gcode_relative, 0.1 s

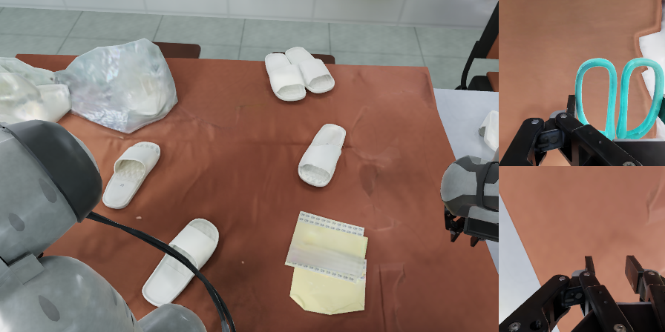R 395 -366 143, 0 0 -100, 22 98 0, 36. L 287 592 114, 0 -1 -100, 11 99 -1, 78. Camera -112 58 967, 63 6 -78, 9 -100 0

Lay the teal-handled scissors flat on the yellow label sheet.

T1 G91 G1 X0.0 Y0.1 Z0.5 A0.0 B0.0 C0.0 S36.5
T2 G91 G1 X0.3 Y0.2 Z0.1 A0.0 B0.0 C0.0 S38.0
